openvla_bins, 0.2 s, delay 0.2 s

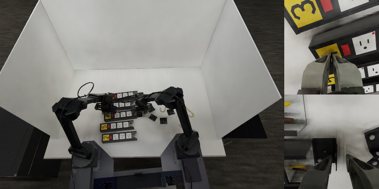R 2 140 1127, 5 52 85, 99 -12 2, 21. L -242 151 1087, -1 62 78, 97 19 -14, 0. Camera 1071, -2 -49 -87

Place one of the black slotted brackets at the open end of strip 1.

128 128 128 128 128 128 80 128 128 128 128 128 128 0
